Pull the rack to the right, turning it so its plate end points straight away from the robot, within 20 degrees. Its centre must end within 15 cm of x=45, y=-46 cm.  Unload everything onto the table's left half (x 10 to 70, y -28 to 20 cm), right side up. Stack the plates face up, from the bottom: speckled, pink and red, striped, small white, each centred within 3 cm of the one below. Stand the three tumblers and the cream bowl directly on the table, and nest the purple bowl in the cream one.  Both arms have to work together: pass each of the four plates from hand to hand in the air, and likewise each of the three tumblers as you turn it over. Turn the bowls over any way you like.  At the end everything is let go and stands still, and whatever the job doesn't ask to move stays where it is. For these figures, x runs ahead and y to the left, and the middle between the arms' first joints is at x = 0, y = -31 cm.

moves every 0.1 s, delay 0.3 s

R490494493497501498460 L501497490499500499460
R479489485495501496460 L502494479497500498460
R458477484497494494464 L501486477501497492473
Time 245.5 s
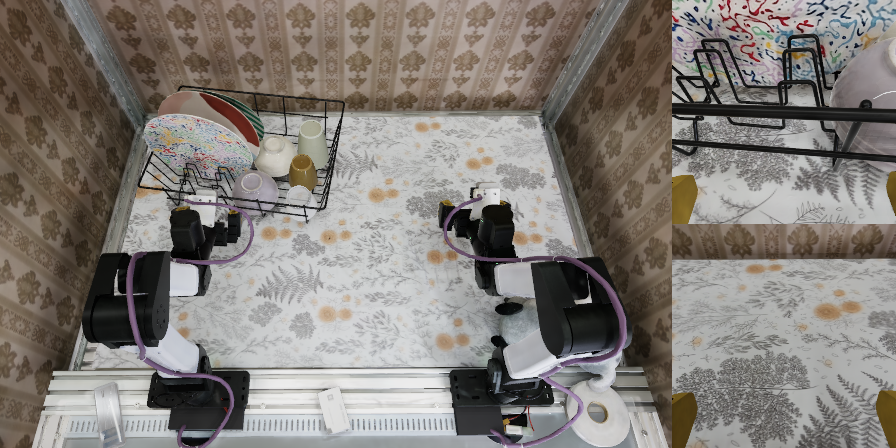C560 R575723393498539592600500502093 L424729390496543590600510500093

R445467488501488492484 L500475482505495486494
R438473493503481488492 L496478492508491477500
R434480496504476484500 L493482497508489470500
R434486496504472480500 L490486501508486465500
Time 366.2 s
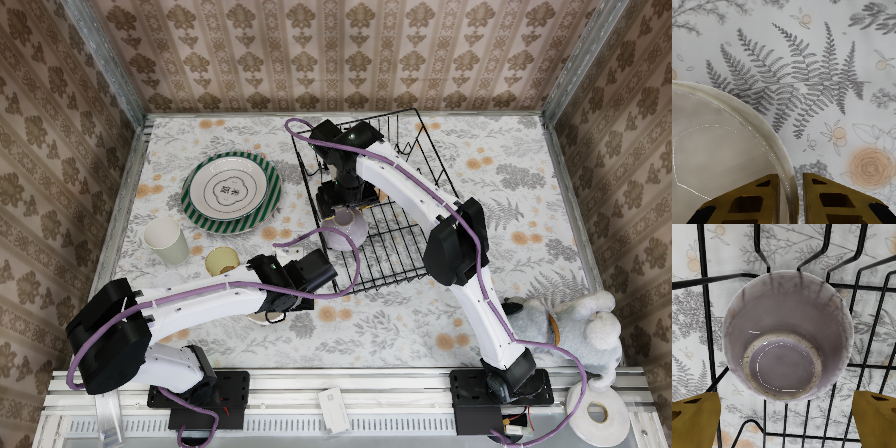C560 R504719383494600506594503533068 L475731338499593536600499504007

R494515503 L501515500495499507493
R494506504500499501500 L503508502497499504493
R495500504 L505501503
R495500504 L506499503
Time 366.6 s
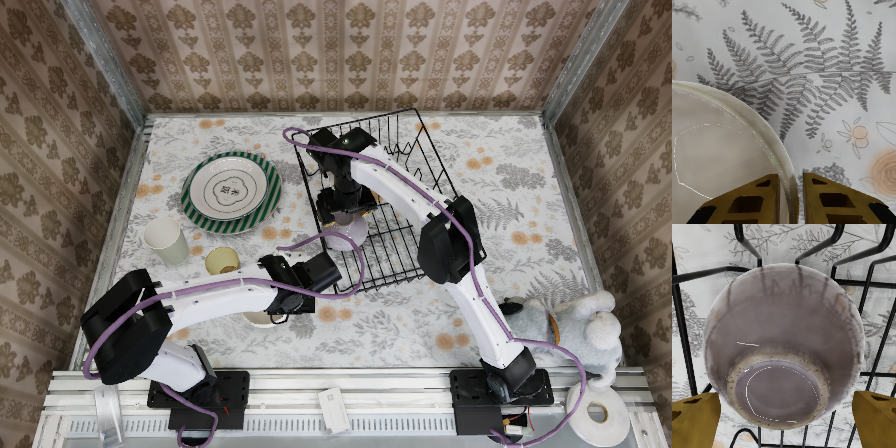C560 R504727383498600501594501533068 L473736337491595531600508504007

R495500504 L506498503500499500529
R495500504 L506498503500499499529
R495500504502500501460 L505493503501499497522
R496500503502500501460 L504489501502499495500
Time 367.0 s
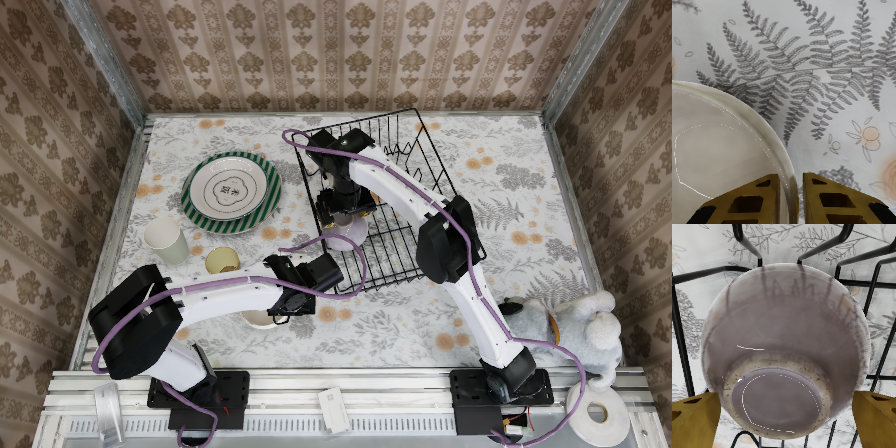C560 R504727383499600500594501533068 L473738337489595530599510504010

R497502501501500501460 L501477498504500491500
R499501501501500501460 L500463497507500486500
R503490498502500502460 L499448495507500483500
R507479496503500503490 L498443493505500484500
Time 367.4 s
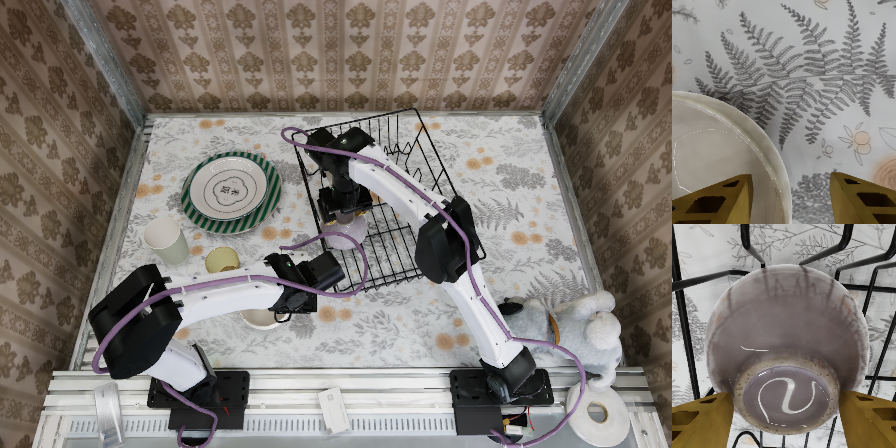C560 R503726383498600502594501534054 L474736338491594532600508504034

R512459492506500505490 L503447493501499482509
R515440490508500507490 L511448494498498478509
R513418490512499511490 L514458494494497472505
R509398493516499515490 L516466494493497467500
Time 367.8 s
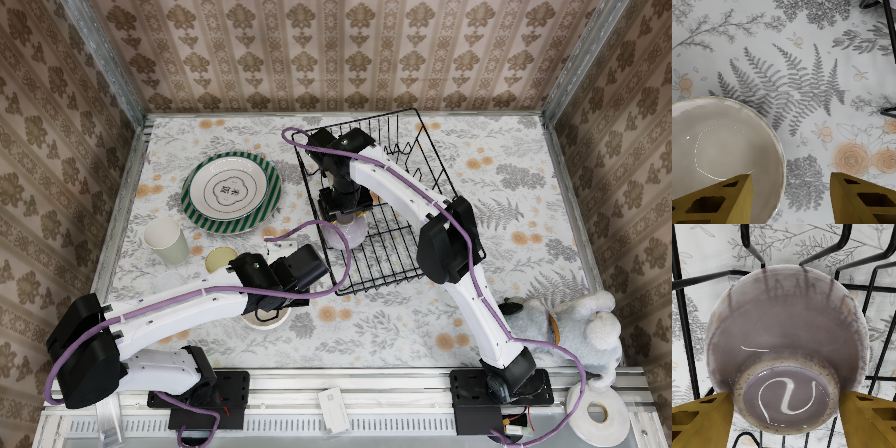C560 R503726383498600502594501534054 L474720338506591542600491504036

R504397494517500519490 L517470493492497464500
R500404495517501522490 L520469493493499461500
R497422493514502528490 L522470494494501460500
R494434490512504534490 L523470494495502460500
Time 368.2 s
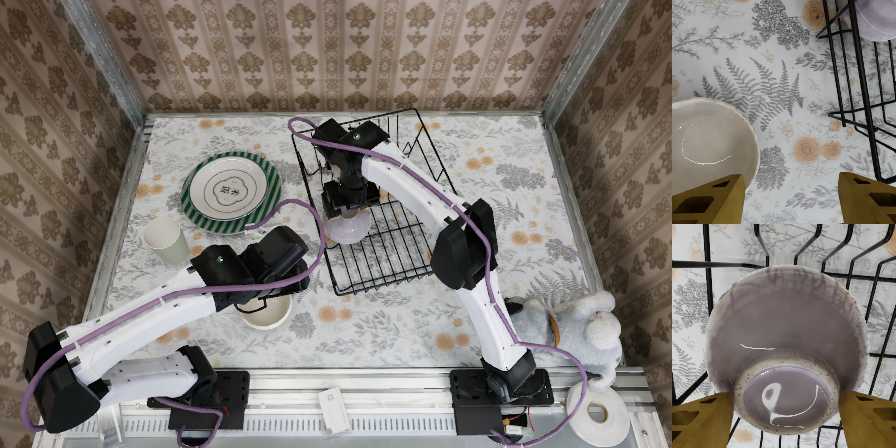C560 R505716381493599508594504534054 L475708338521588542596473509043

R494445484510504540490 L524466494497504459500
R489446484511505546490 L525462495499506458500
R487443483511504550490 L524458495501508458500
R485438483512503553490 L524454495503510457500
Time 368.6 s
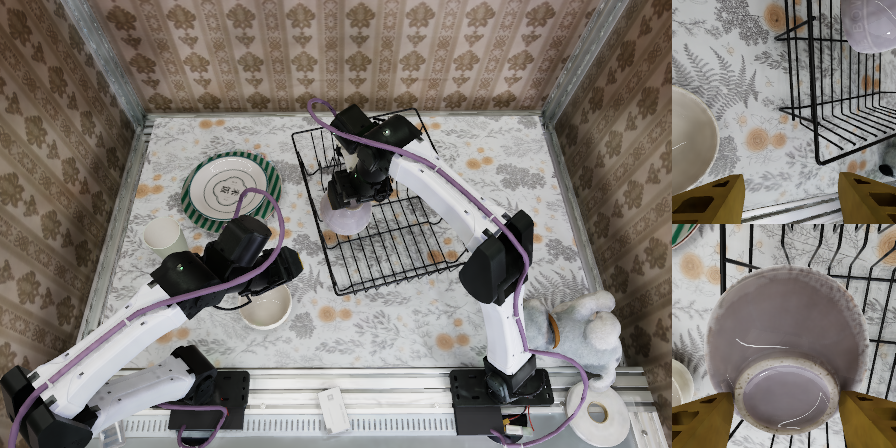C560 R507700376476596515593518533054 L476699338547578542580442518043

R484434482513500555490 L523449494506513458500
R485432479513498555490 L522446494509514458500
R486430477514494555490 L520441492512516459500
R489428474515491555490 L518439490515518460500
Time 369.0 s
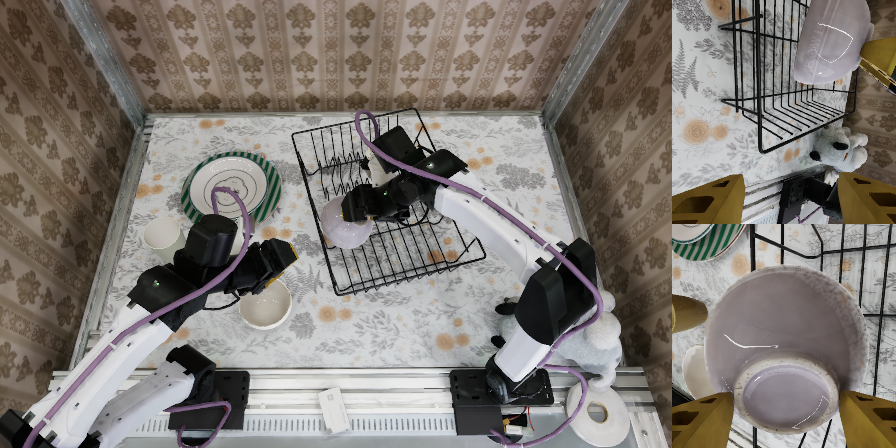C560 R510699367448584517584548524054 L478692339569558543555419520043

R492427471516488553490 L514438490517518462500
R495426467518486552490 L512439489518518465500
R497427465519484548490 L513446490516516471500
R500429462520483545490 L515453492513514476500
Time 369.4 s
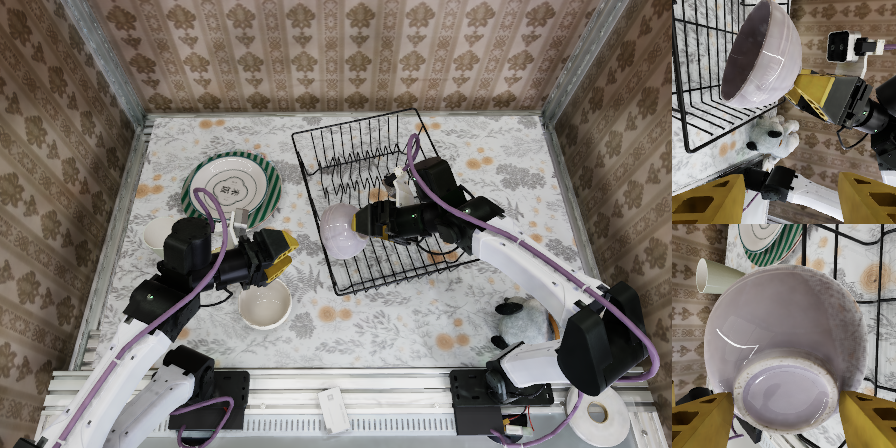C560 R511697359420558518560577520054 L480682340586529542525404514043

R501435465519484538490 L519466493509511483500
R504441466517485533490 L522482495504509489500
R504448473514488525490 L519490492503509494500
R505456480511492519490 L511492492504506495500
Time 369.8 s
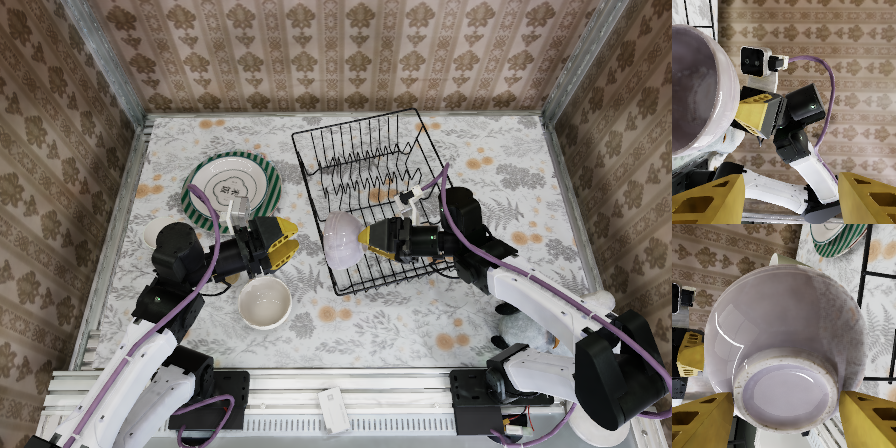C560 R511694350405527513529593521054 L483671342592503538501400504043

R504459485512494514490 L504491493505504496500
R504463488513496511490 L503491493506504496500
R504466490514496509490 L502491492506504496500
R504468491514497508490 L502491492506504496500
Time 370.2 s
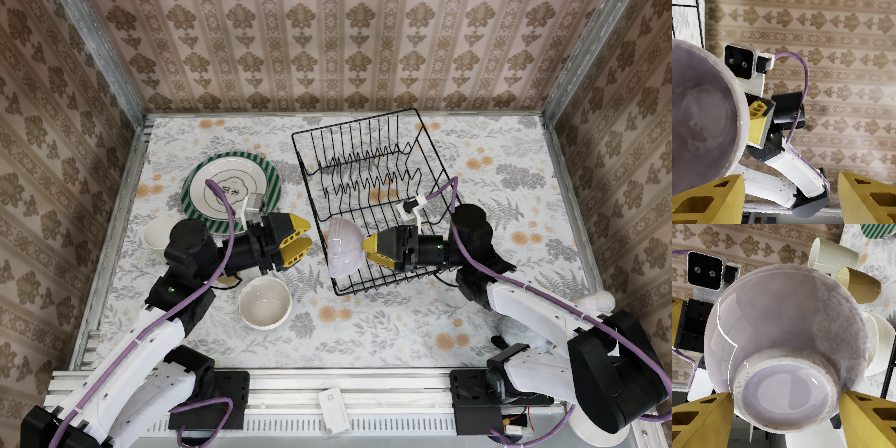C560 R511691345401511507512597519054 L488671342594501533498400508043

R504469491514497508490 L502492492506504497500
R504469491514497508490 L502492492506504497500
R504471492513498508490 L502493493506504497500
R503476493511498506490 L502493493505504497500
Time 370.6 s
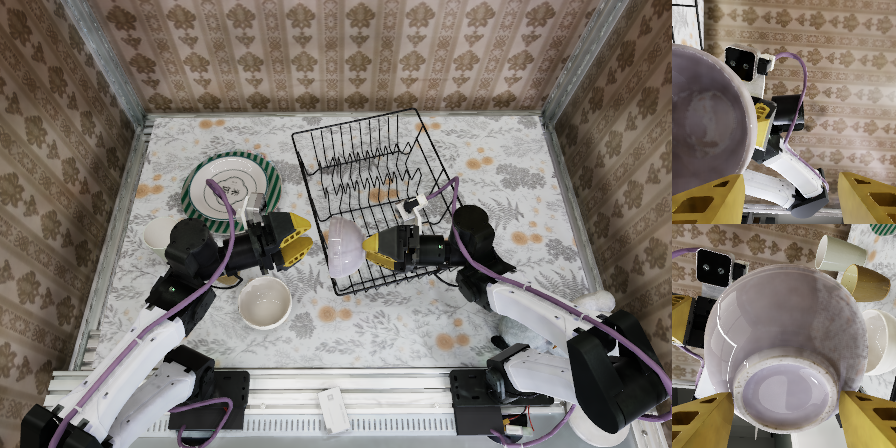C560 R511689345401508506509598519054 L488670342594500533497400508043

R502485496508499504490 L502494494504503498500
R501493499504500502490 L501495495503503499500
R500498502 L501497497
R500500502
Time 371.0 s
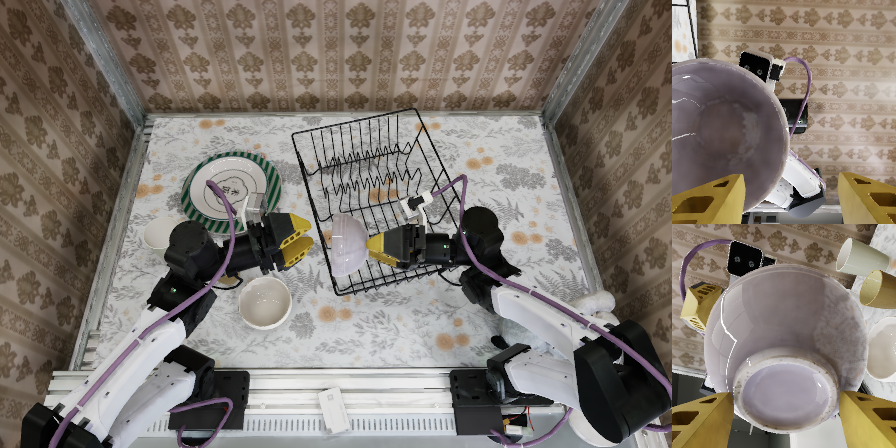C560 R512683343400502504503596528054 L489669342595497532495400505043

R500502502
R500502502
R500502502
R500502502
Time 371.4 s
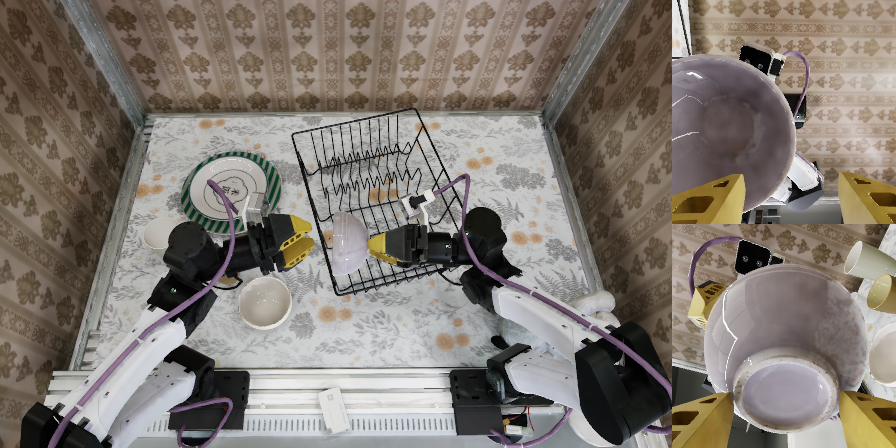C560 R512681342400500503501595532054 L489668341596496529495400503043

R500502502
R500502502
R500502501
R500502501
R500502501 L508499507500496502500
R500502501 L517499513499494504500
L527496515500494504500
L532494518501494504500
L526497516501495503500
L519497513502496502500
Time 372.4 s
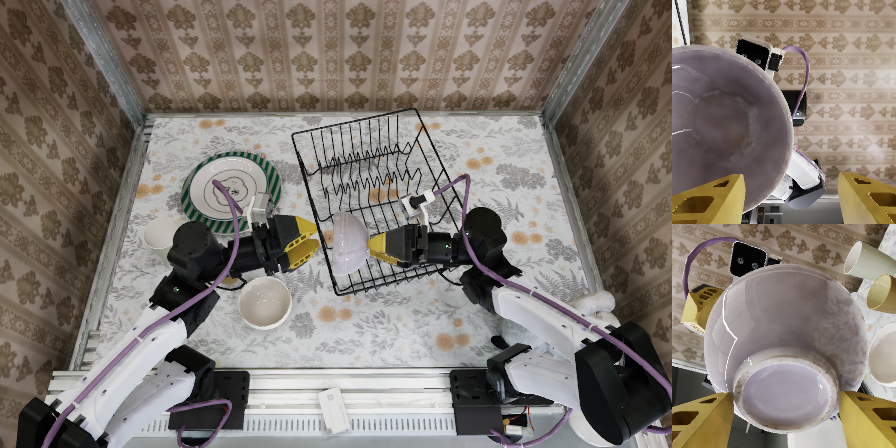C560 R512681342400500503501595532054 L493668340596497528496400502043

L508494509503496500500
L504492506503497499500
L501492504503497499460
L501491504503497499460
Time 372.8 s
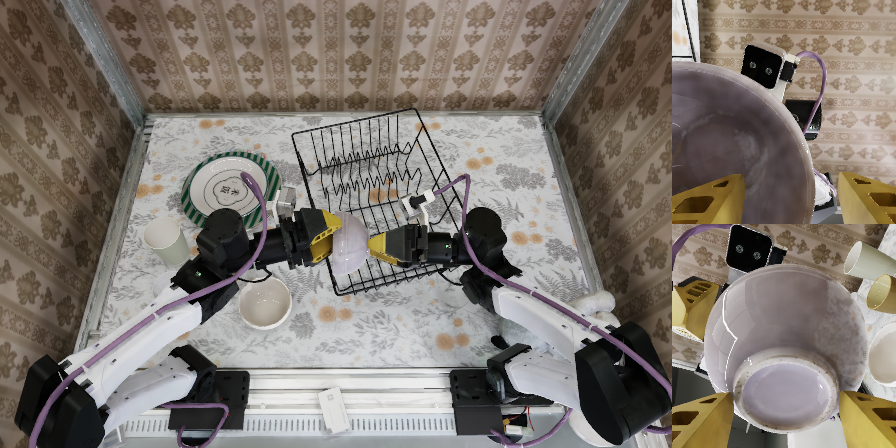C560 R512681342400500503501595532054 L501670343596502528501400505043

L501492504503498499477
R499498501 L501496503501498499494
R499498501 L501496503501498499494
R499498501 L501496503501498499494
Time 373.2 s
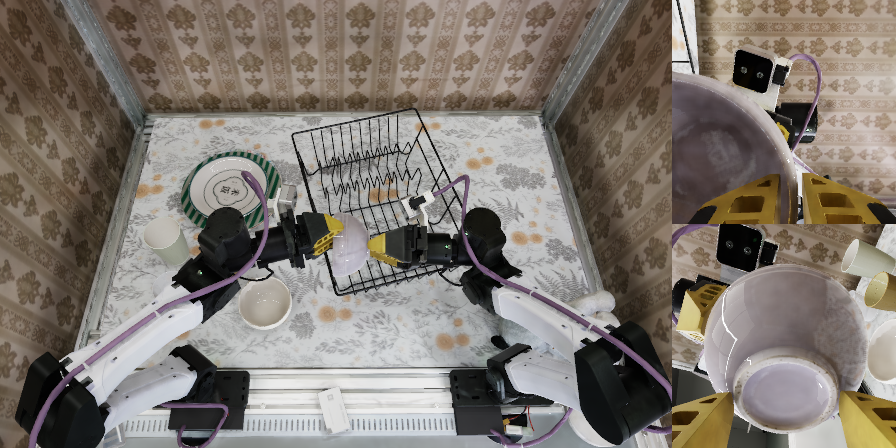C560 R512682342400501503502595530054 L502669344596501529500400503006

R499498501 L501496503
R499498500 L501496502
R499498500 L501496502
R499498500 L500496502
R499498500501500500519 L500496501
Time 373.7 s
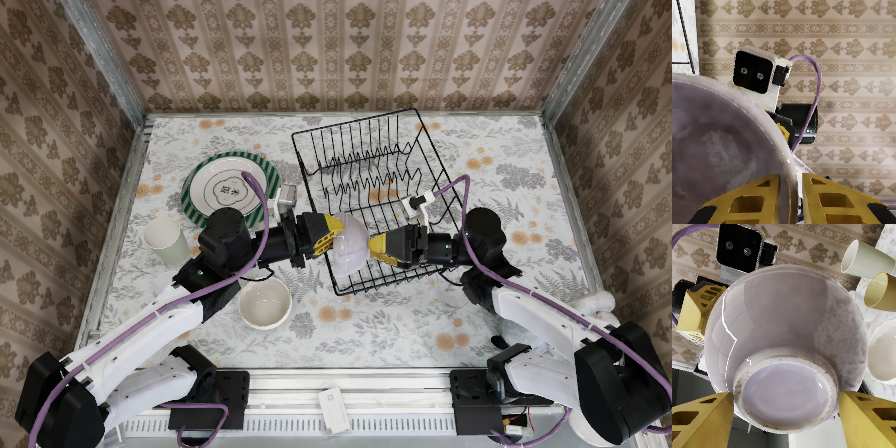C560 R512682343400501504502595530054 L502669344595501530501400503006

R499499499501499500519 L500497500
R504500498500499500518 L498499499499501500494
R508501497499498499500 L495499496499502500494
R523501502498505499500 L485507496496501504494
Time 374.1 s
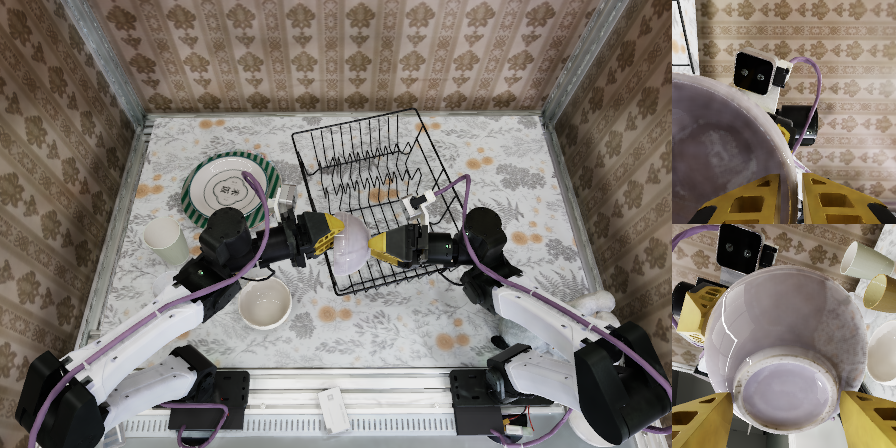C560 R513682343400501504502595530063 L502669345595502531501400503006

R536502507497511498500 L476514495494500508494
R548503513496520498500 L467524494492496516494
R551511517492527497500 L466531489492495523494
R551516520490530497500 L469534484494495530494
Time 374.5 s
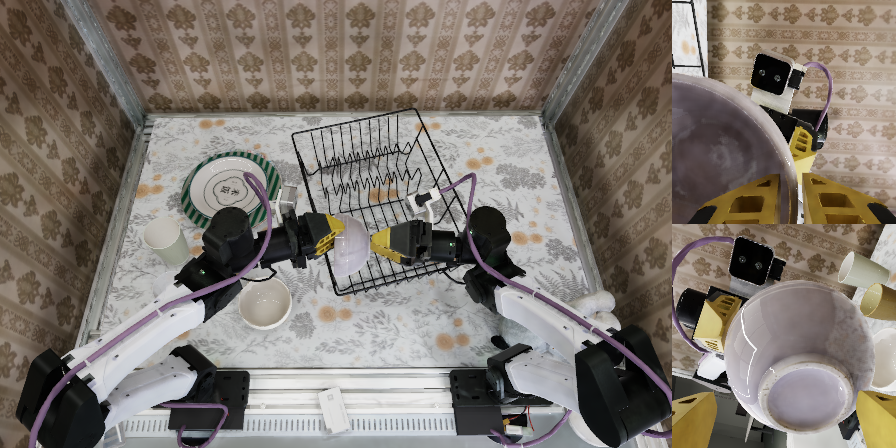C560 R516680346400500510503595532072 L501672346594506533504400508006

R552516523489533498500 L469538485496494535494
R545517521490529499500 L468539486498494539494
R537518518490525499500 L468539486500496540494
R523520511491515499500 L469537485501498541494
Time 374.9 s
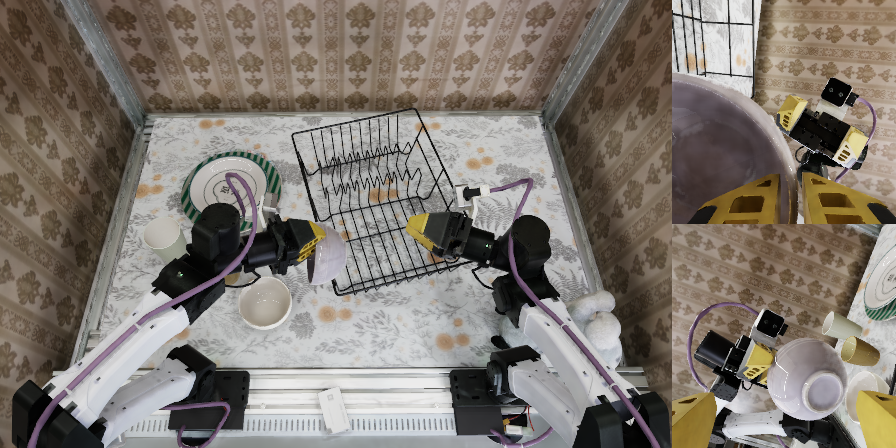C560 R532674352407497538511593535072 L492679345588528539524404515006

R513520505491508499500 L469537488501499541494
R506519502492503499500 L470537490501501542494
R503519499493501500500 L469536491502502542494
R502517499494501500500 L469533491503503542494
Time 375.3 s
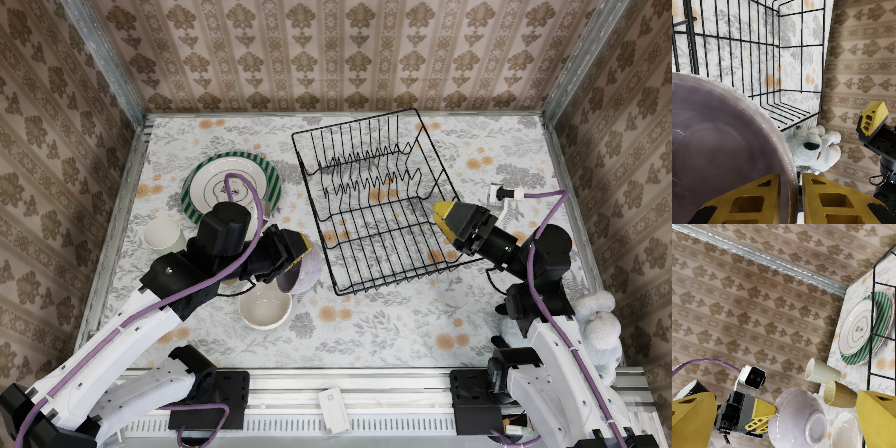C560 R542673357419497558519593531072 L485686342570557543556419515006

R502517499494501500500 L470531491503504541494
R502516499494501500500 L473529493503504538494
R502516498494500500500 L476528495504505535494
R502514498494500500500 L481532496503504527494
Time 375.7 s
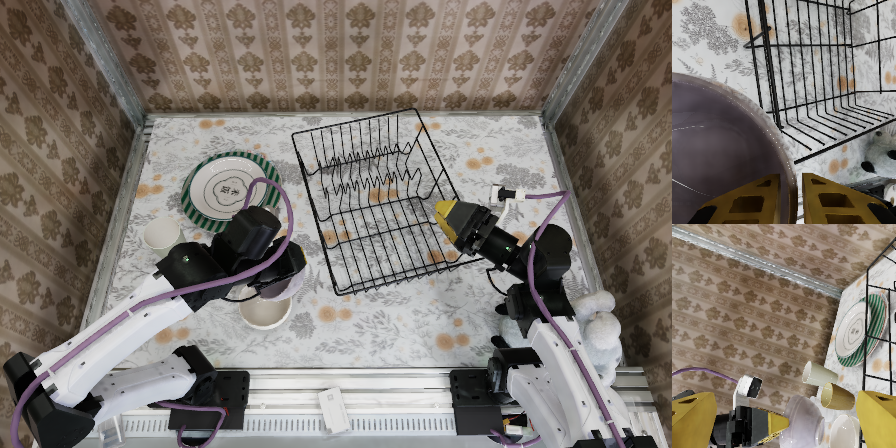C560 R543674357420498560519594529072 L481695340545578543583446510006

R501509499496500500500 L485536497502504519494
R500505498497499500500 L486541496500502513494
R499503498 L486550495498501509494
R499501499 L486543494497500508494
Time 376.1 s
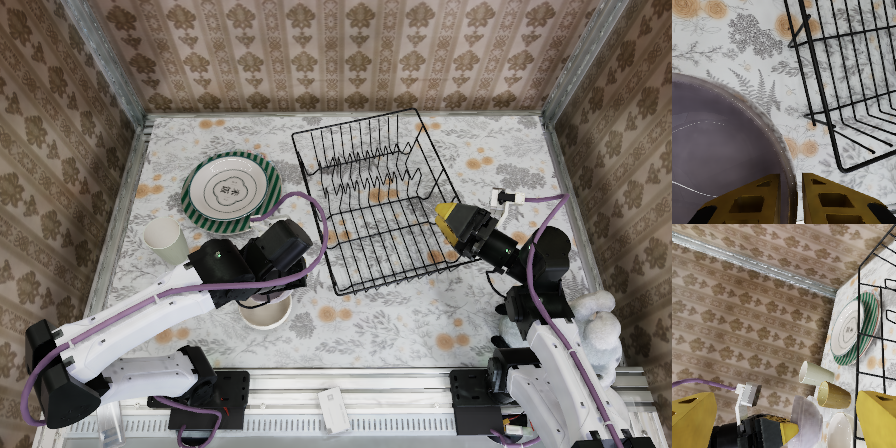C560 R544677357421500561520594526072 L479701339526586544595470503006

L486533494497500507494
L488520496498500505494
L489516496498500505494
L488515495498500506494
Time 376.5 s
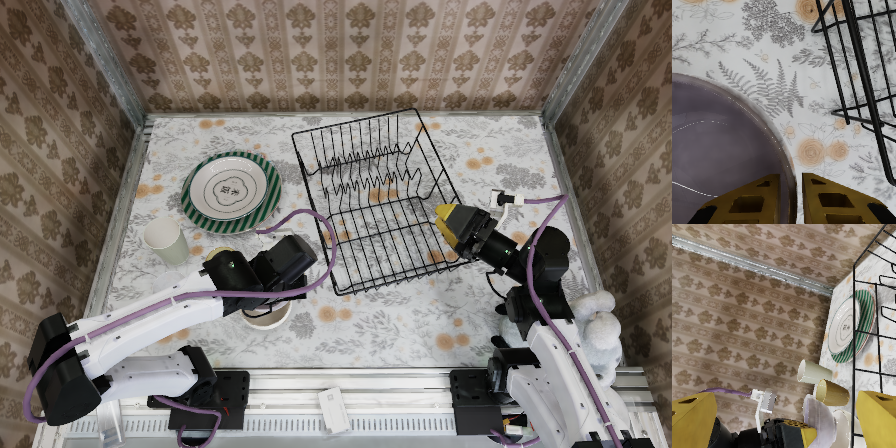C560 R544678357421501561520595524072 L477712338519588544598478501006

L487514495498500506494
L486515494497500506494
L486515494497500506494
L487512495497499505494
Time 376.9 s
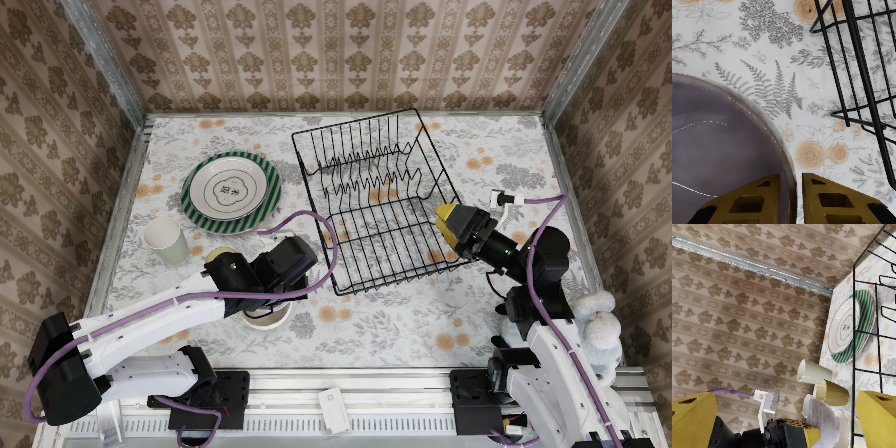C560 R544678357421501561520595524072 L478713338520587544597477501006

L491507496498499504494
L493503497
L494503497
L494502498
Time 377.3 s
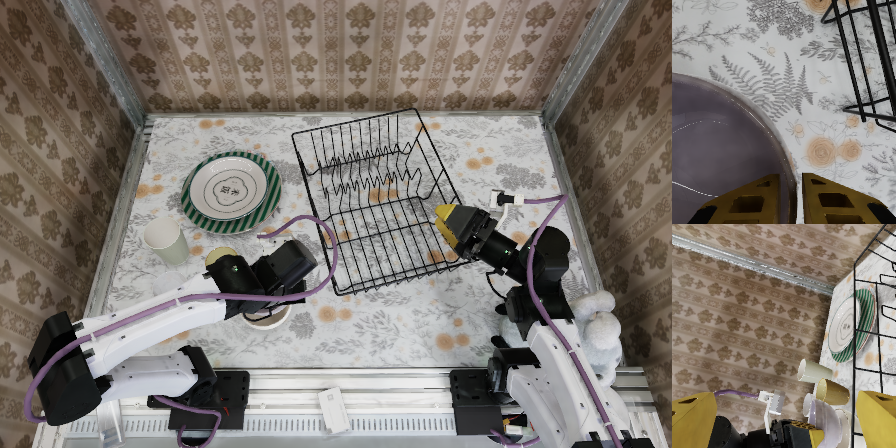C560 R544678357420501561520595524072 L476716337518588543598480500006

L496502498
L498500499
hold
hold
